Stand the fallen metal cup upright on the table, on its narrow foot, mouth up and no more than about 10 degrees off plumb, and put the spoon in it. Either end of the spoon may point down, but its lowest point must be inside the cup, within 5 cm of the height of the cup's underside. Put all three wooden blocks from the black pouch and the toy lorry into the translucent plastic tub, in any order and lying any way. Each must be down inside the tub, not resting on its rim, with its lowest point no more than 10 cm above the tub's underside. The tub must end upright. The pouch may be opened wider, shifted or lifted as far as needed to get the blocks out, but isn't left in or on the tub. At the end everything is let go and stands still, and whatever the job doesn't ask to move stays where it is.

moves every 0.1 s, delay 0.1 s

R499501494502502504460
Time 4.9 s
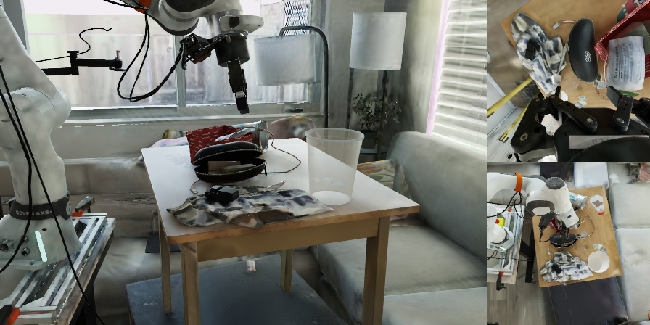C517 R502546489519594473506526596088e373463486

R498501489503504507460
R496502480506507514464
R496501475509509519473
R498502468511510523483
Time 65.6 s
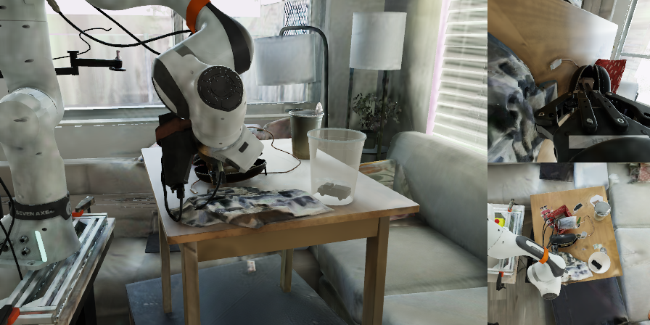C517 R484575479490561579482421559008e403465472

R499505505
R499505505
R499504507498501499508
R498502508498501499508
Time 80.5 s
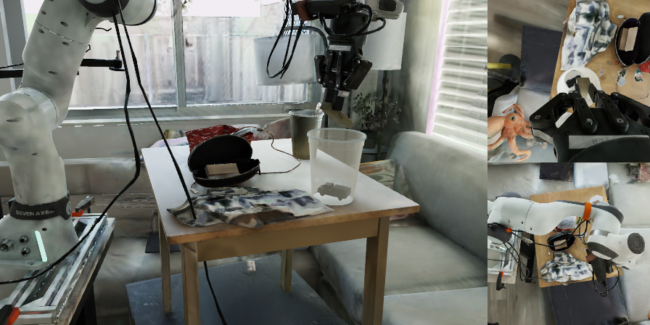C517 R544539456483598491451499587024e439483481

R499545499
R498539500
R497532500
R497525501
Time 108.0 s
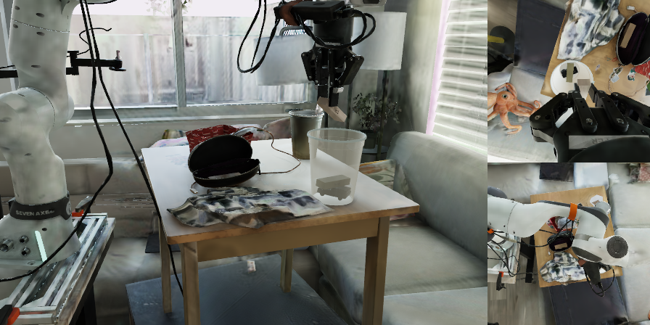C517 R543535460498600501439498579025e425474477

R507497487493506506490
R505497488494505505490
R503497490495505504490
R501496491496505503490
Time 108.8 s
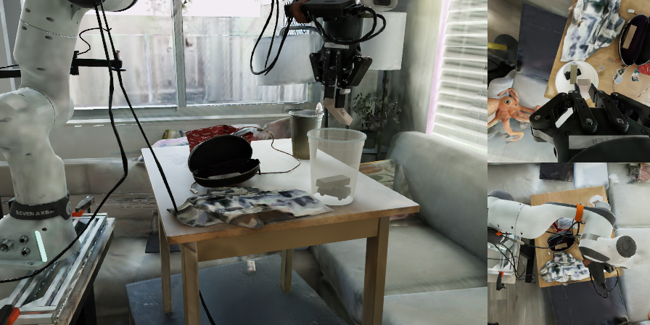C517 R545534457493600497441499581025e431477477

R499498496498502501490
hold
hold
hold
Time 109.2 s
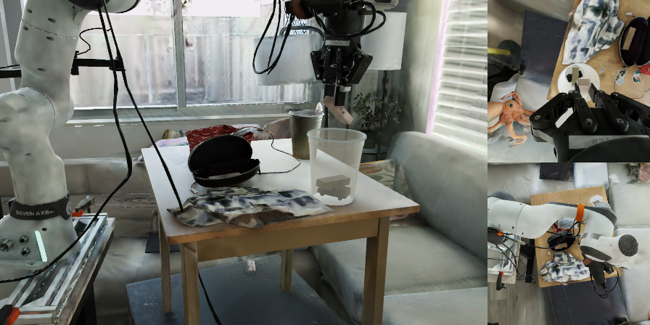C517 R545534456492600495443500582025e432478477

hold
hold
R500512500
R500525500
R500539500
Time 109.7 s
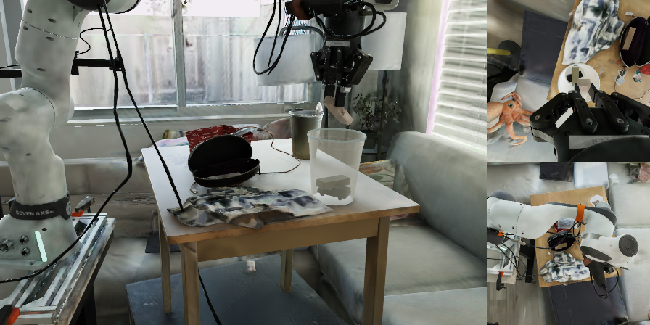C517 R545535456491599495443499582025e433478477

R500546500
R499545500
R498539500
R497531500
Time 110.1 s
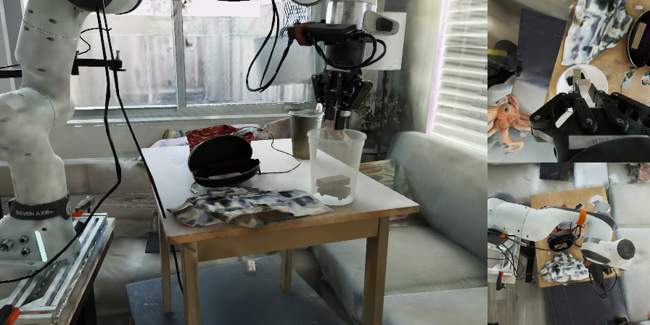C517 R546547456490599495443498582025e433479476

R497525500
R497519500
R497516500
R497514500
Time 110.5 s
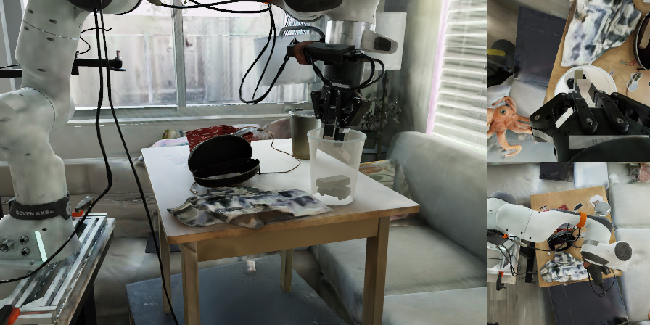C517 R546554456490599495443498582025e433479476

R497513500
R497513499
R497513499
R497512499
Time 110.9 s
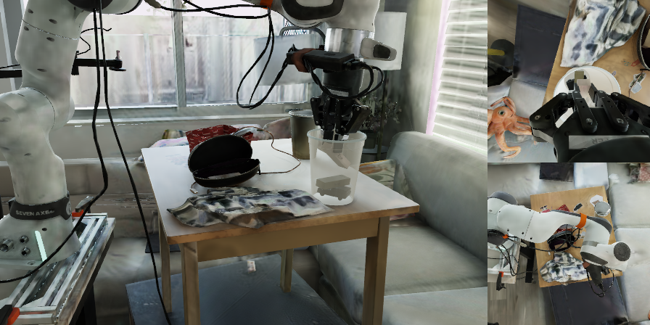C517 R546557456490599495443498582025e433479476

R498509500
R498506500
R498504500
R498503500
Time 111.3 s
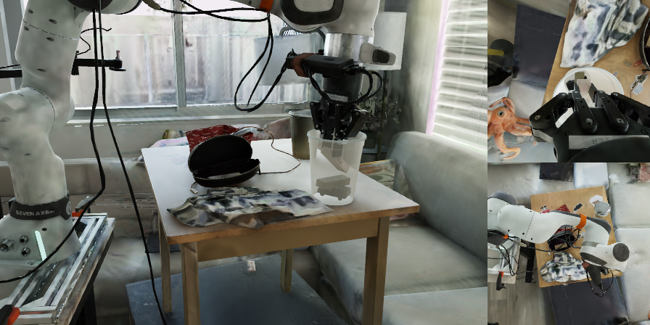C517 R545559456490599495443498582025e433479476

R498503499
R497502500
R496500500500500499514
R496498500500500499508
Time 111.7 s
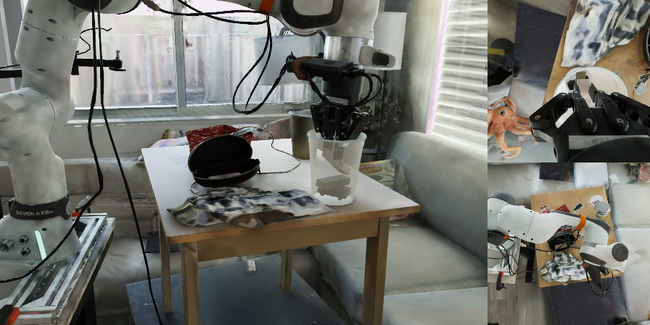C517 R546560456492600495443499582025e433478476

R497497500500500499508
R498498500
hold
hold
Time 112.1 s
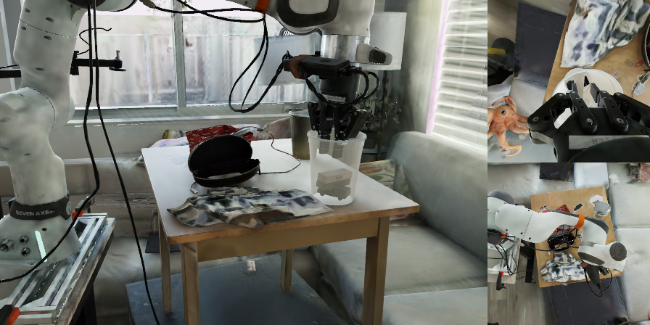C517 R545559456493600495443500582032e431477476

R501502500
hold
hold
hold
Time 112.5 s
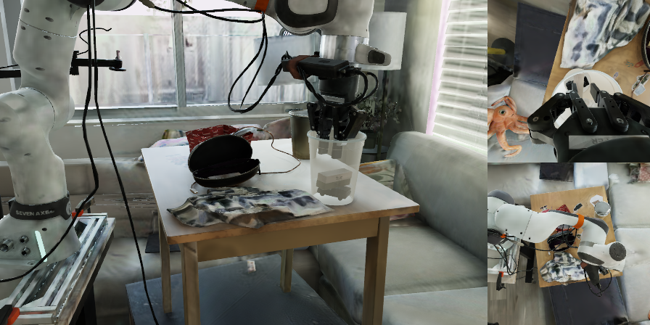C517 R545560456493600495443500582032e431477476

hold
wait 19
R500487501
R501475502
R494456504502501500500
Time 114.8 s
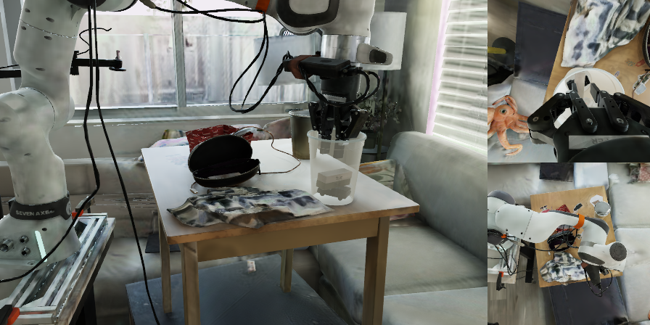C517 R546558456494600495443500582032e431477476

R486443507503502500500
R470453510506504499500
R457466513509505497500
R447481516512506496500
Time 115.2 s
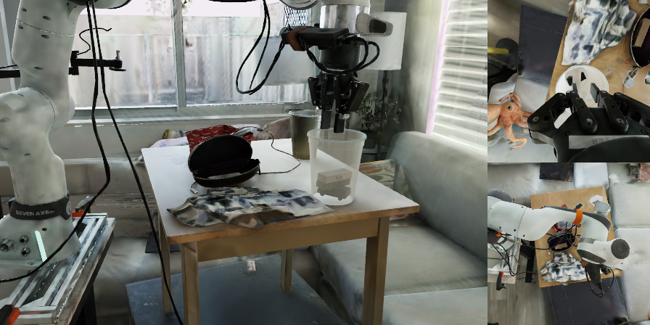C517 R544545456495600496445500583032e428475477

R452493514510505497500
R451504516510505496500
R450512519510505495500
R446518522511506495500
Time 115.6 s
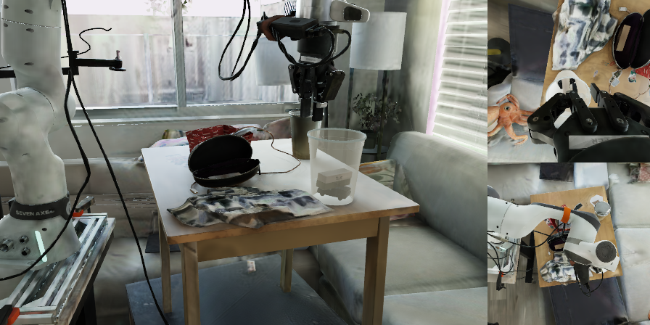C517 R532542459498600506449494586032e415469477

R453515518509505495500
R452517517509505495500
R451520518509505494500
R448525519510506494500
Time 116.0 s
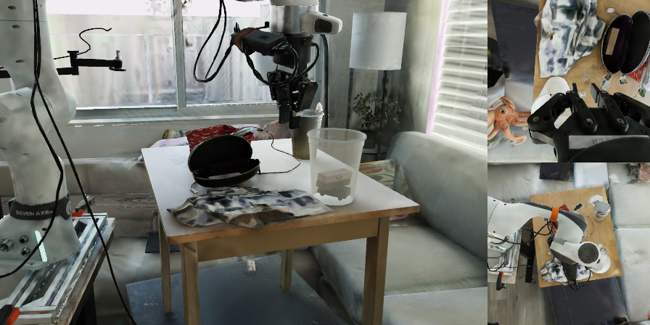C517 R522547463502599513453490588032e403465478

R456521516508504495500
R455522515508504494500
R455523515509504494500
R451527516510504493500
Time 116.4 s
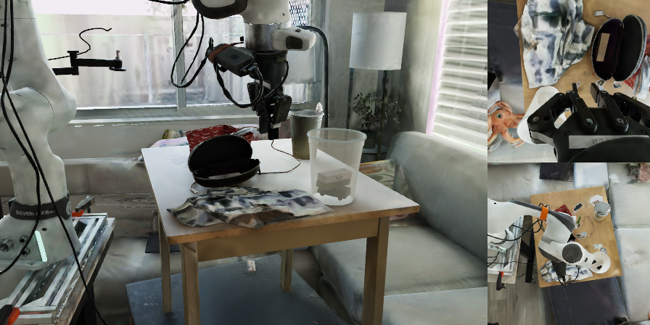C517 R512553467506598518457486589032e393463480

R458522513509503494500
R458521512508502494500
R461519512508502494500
R462519512508502494500
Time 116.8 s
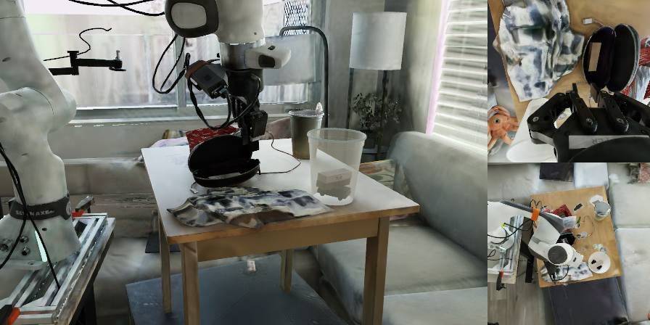C517 R503560470509597524461481590032e384462481

R465517512507502494500
R469515511506501494500
R476510509505500495500
R479508508505500495500
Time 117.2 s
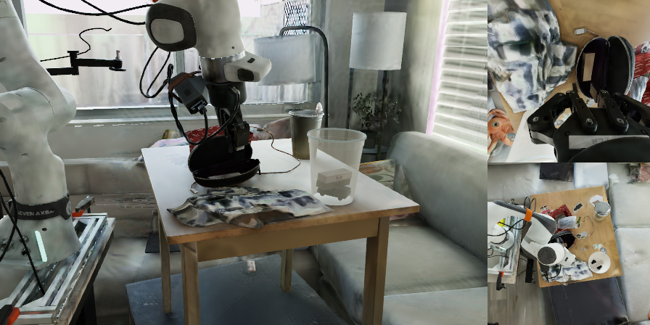C517 R496564472512596527463479590032e378463482

R481507507505500495500
R482507507505500495500
R482508507505500496500
R482507507505500496500
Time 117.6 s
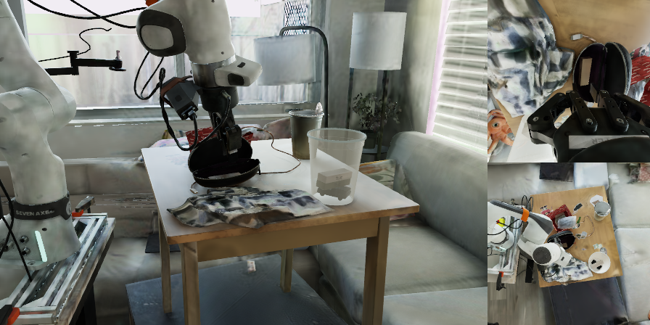C517 R494566472514595528464478591032e375463482

R483507508505500496500
R484506507505500496500
R487505507504499496500
R489504506504499496500
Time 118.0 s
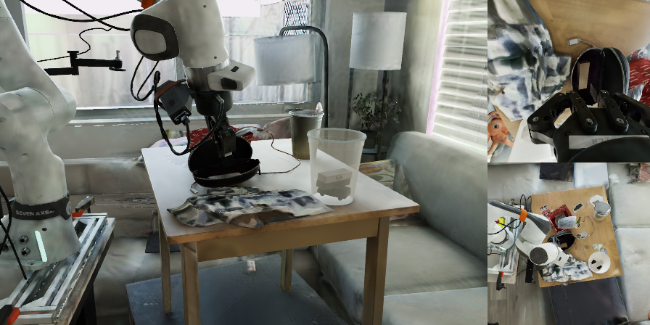C517 R492567473514594529464477591032e373463483

R491503506504499496500
R491503505504499496500
R492502505503499497500
R492502505503499497500
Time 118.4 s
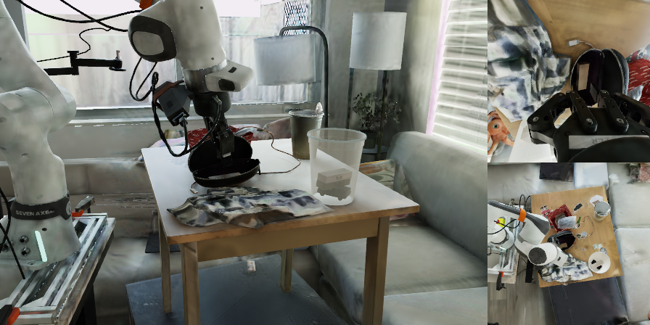C517 R491568473515594530464477590032e372463483

R493502505503499497500
R495501505502499498500
R497500504
R499500502
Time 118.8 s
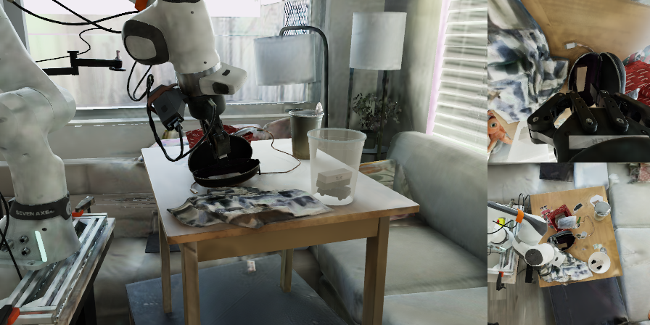C517 R489568474517593533463475590032e370464482

hold
hold
R502500499
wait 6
R500510501
R499517503499499499500
R498518504
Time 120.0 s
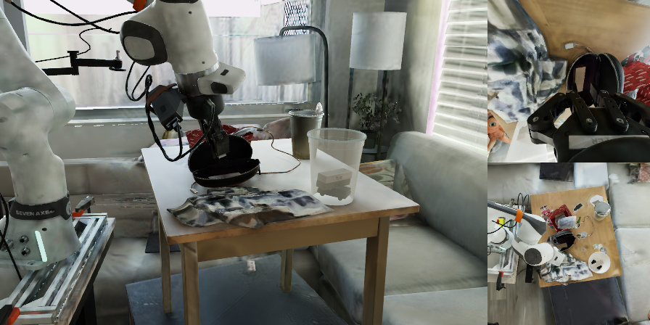C517 R489569474518593532463476590032e369464482

R496520505
R496519505
R496518505
R497516505
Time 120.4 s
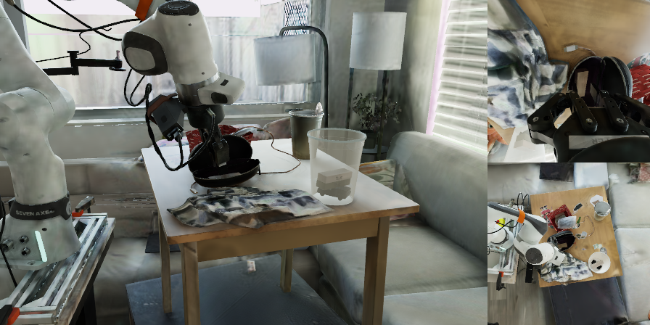C517 R489574475518593532462476590032e371463482

R497514504
R497513504
R496514503
R495517503
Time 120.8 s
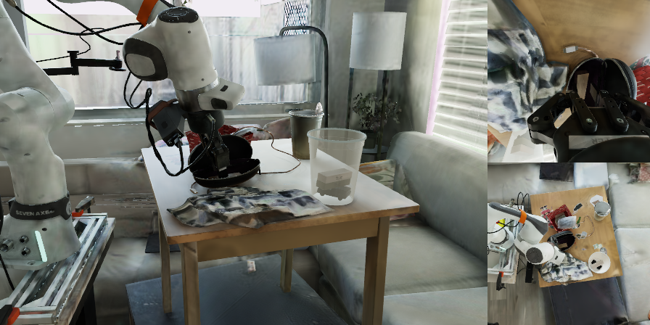C517 R489576476519593533462476589032e372463481

R495517502
R495516501
R495515500
R495512500
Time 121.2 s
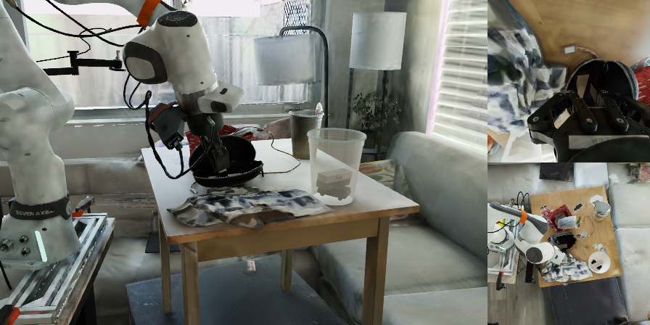C517 R489578477518593532462476589032e373463481

R497507500
R498503501
R498501500
hold
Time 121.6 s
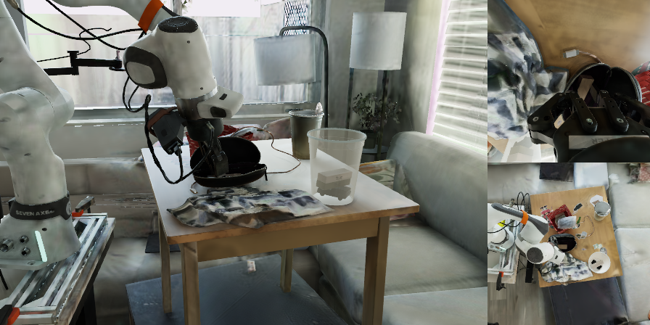C517 R488580477518593532462477589032e374463481

R498501500
R498501500
R498501500
R498501500
R498501500
R498501500
R498501500
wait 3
R499501500500500501468
R499501500500500501468
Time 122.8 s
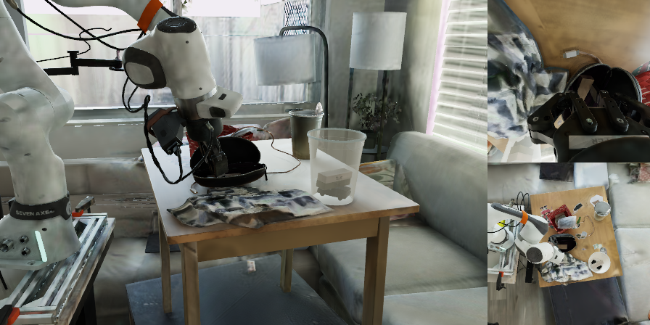C517 R488580477518593532462477589029e373463481

R499500500500500501471
R499500500500500501474
R499500500500500501474
R499500500500500501474
